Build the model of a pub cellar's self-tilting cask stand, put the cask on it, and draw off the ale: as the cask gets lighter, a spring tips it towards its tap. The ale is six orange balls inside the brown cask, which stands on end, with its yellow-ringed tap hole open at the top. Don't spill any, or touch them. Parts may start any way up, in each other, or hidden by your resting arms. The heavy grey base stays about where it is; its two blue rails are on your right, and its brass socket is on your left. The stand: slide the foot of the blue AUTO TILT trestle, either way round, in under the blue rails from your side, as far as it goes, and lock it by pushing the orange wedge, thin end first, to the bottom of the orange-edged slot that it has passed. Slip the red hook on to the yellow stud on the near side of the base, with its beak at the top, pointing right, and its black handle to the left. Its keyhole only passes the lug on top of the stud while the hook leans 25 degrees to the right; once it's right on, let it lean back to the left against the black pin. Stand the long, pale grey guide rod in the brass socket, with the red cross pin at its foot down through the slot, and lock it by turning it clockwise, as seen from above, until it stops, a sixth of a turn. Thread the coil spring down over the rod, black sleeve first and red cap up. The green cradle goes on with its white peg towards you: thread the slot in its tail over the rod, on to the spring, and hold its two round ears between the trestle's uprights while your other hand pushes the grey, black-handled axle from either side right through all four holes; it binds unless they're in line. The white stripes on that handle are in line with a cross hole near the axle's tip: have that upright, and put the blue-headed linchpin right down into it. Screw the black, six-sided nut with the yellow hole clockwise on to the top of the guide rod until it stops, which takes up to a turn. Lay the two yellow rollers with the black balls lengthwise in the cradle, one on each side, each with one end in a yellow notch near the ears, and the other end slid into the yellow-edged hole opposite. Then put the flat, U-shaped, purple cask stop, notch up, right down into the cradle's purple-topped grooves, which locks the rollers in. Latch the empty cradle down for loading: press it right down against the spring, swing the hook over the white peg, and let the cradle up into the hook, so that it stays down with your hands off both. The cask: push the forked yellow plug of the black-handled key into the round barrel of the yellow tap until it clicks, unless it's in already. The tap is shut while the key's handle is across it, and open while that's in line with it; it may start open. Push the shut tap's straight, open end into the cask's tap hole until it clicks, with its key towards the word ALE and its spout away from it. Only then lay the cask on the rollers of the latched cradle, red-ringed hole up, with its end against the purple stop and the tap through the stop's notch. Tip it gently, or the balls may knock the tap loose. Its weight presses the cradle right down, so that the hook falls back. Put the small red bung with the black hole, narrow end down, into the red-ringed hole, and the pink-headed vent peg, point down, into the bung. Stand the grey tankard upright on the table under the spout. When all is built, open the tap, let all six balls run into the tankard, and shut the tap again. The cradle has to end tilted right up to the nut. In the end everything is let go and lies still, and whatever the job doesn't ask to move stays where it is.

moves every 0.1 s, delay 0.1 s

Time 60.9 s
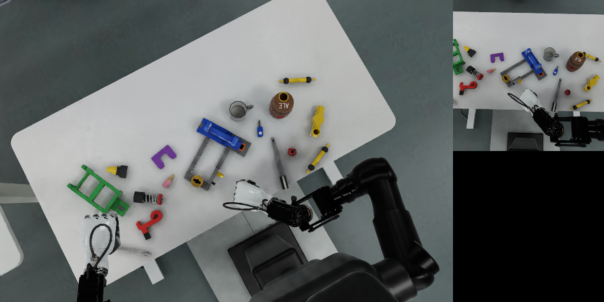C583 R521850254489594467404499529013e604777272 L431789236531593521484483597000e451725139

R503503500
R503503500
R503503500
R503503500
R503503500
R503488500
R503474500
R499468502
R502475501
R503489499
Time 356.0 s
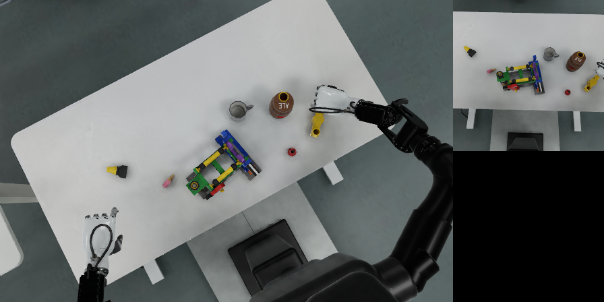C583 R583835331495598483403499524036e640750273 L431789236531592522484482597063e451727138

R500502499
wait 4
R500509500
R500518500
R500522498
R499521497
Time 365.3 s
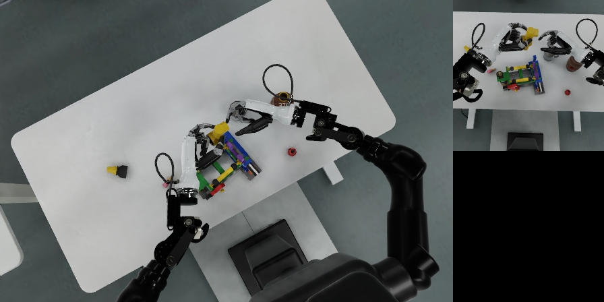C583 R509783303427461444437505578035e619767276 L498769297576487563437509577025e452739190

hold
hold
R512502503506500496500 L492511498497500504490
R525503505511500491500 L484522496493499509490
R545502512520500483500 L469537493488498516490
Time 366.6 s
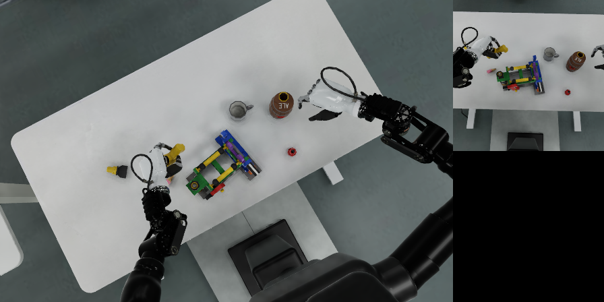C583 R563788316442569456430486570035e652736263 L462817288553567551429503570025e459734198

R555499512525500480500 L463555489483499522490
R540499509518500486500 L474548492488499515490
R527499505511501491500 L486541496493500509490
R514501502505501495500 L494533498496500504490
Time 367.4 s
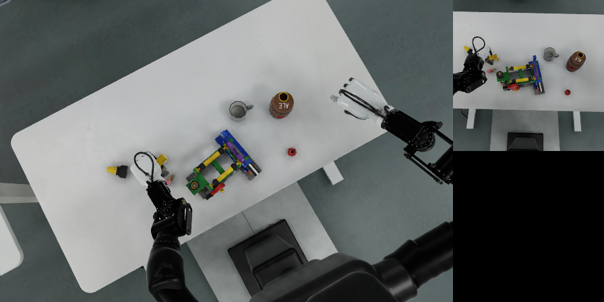C583 R584788320465592485426482564035e660730252 L448846283530589534427499568025e468751209

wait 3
L500502500
L500504500
L501505499
L501505500
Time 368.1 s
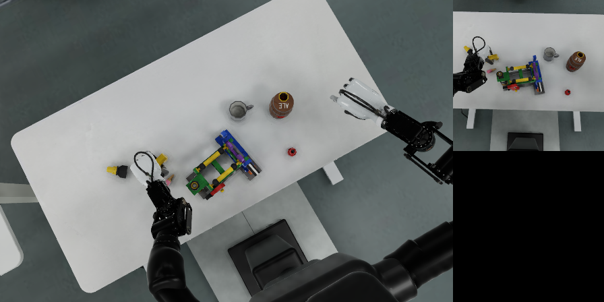C583 R584788320465592485426482565035e660730252 L448846284530589535427498568025e469751209

L500503500
hold
L500500500
hold
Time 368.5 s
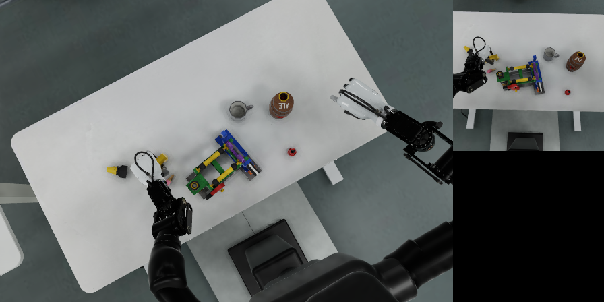C583 R584788320465592485426482565035e660730252 L448847284530589535427498568025e469752209

hold
hold
L500500500500500500521
L500500500500500500521
L500500500500500500511
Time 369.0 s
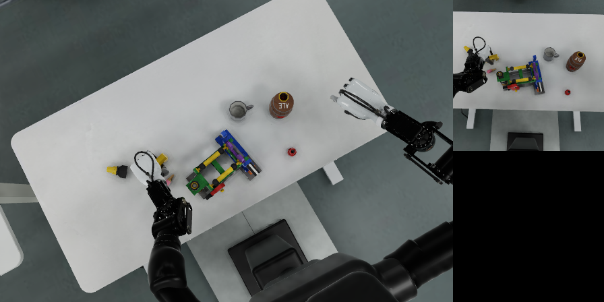C583 R584788320465592485426482565035e660730252 L448847284530589534427498568029e469752209

hold
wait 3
L498489498
L496477496
L492471495
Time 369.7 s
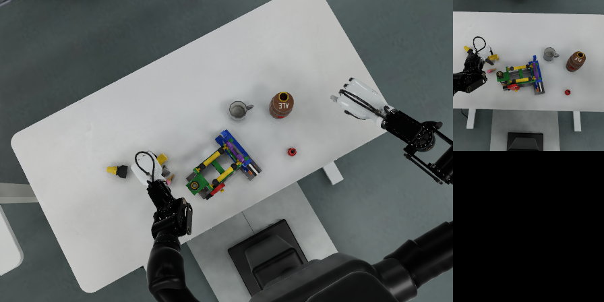C583 R584788320465592485426482565035e660730252 L449844283531589534427499569034e468750209

L493473495
L495485497
L497495499
L499500498
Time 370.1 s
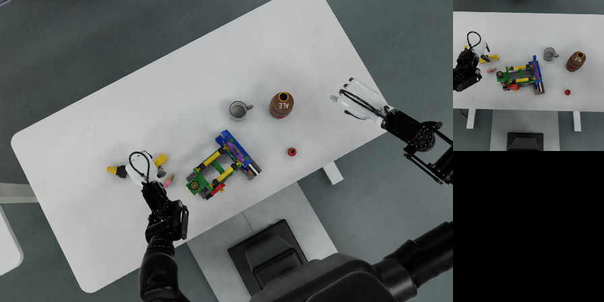C583 R584788320465592485426482565035e660730252 L447836282530589535427498569034e466742207

L498500498
L498500498
L498500498
hold
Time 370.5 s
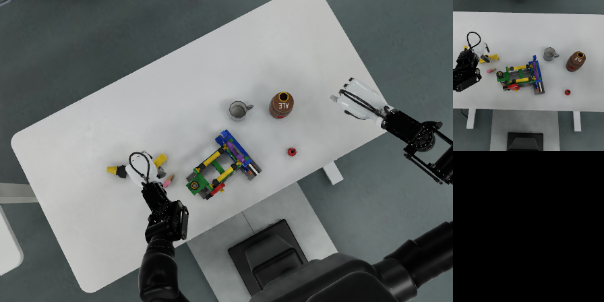C583 R584788320465592485426482565035e660730252 L447836282530589534427498569034e466742207

hold
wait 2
L495494499498505506522
L491488499496509512522
L486488499493516521511
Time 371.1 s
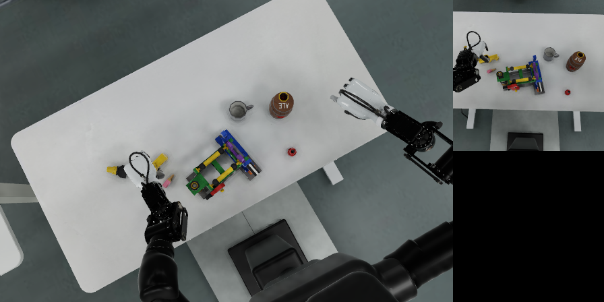C583 R584788320465592485426482565035e660730252 L445834281526591531430495572048e467740208

L484491497490522528500
L482496496488524530500
L481499497488524531500
L480504497488524531500
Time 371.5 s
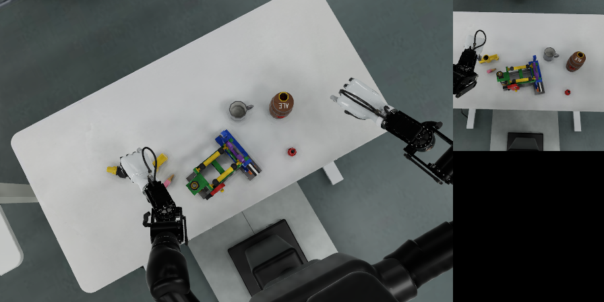C583 R584788320465592485426482565035e660730252 L436831280493599513461485591052e472737212

L480508497488525531500
L482513496489523528500
L485517496490520526500
L490517497493514518500e500526500
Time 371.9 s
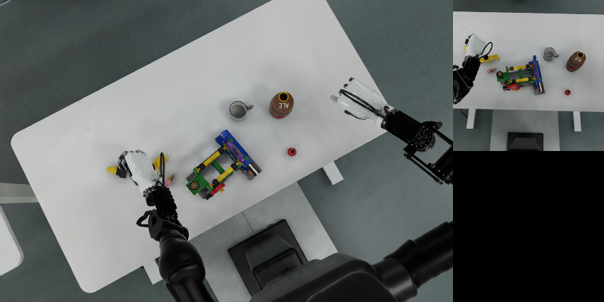C583 R584788320465592485426482565035e660730252 L427834278454588507500492600052e479744216

L495517498495510511500e494521496
L495509499498504505500
L498504499
hold
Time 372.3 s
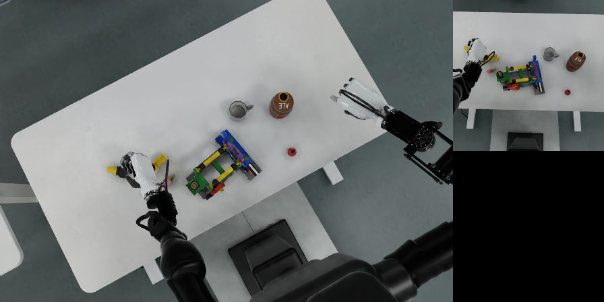C583 R584788320465592485426482565035e660730252 L425839277442581508512499599053e478752215

hold
hold
L493507496
L484514492
L484521491
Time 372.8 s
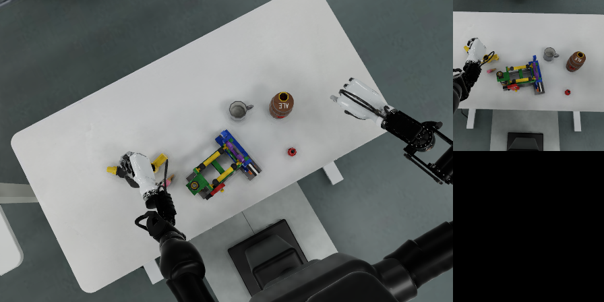C583 R584788320465592485426482565035e660730252 L423840277442581508513499599053e478754215

L489523494
L495521497
L497518498
L499510499500499500460
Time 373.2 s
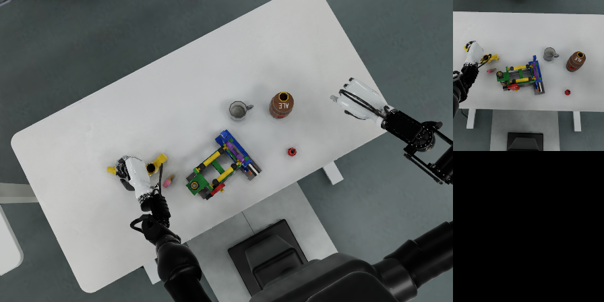C583 R584788320465592485426482565035e660730252 L419848275442581508513500599053e475763211

L501504499500499500460e496503496
L503501502500500499463e496500497
L500500500501499499463
L499500499500500500463
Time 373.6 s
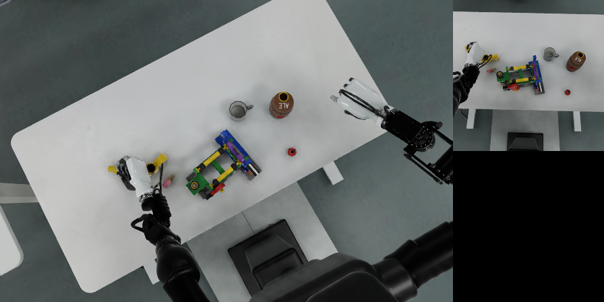C583 R584788320465592485426482565035e660730252 L419850275442581507512500599041e474765210

hold
hold
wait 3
L500486500
L500472500
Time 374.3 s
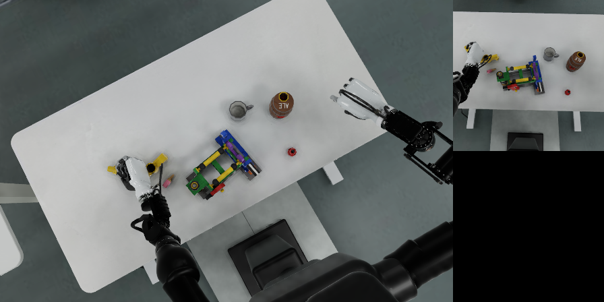C583 R584788320465592485426482565035e660730252 L419850275442581507512500599041e474763210

L498465503
L498469502
L499482501
L499493502
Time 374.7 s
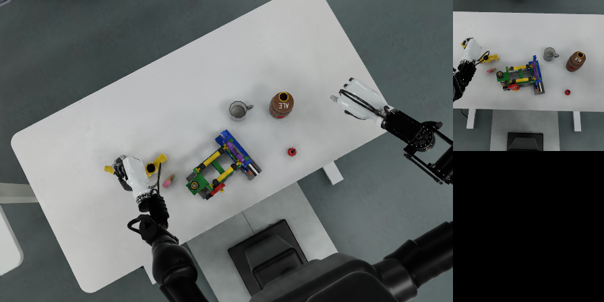C583 R584788320465592485426482565035e660730252 L419839275442581507512500599041e473752212

hold
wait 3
L500496499502497493490
L500493498504495486490
L503484500509492475490
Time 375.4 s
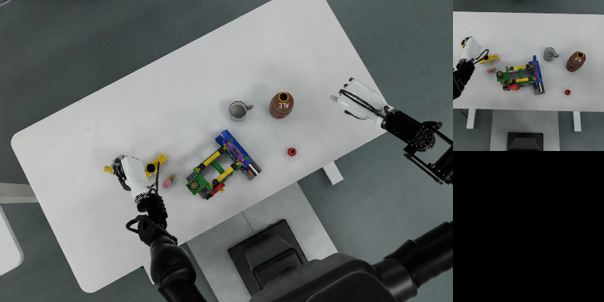C583 R584788320465592485426482565035e660730252 L420837275448585507510498599041e471749211

L508479501512489467490
L507475500513486465490
L508477499513486464490e466484463
L509480495513487463490e467494459
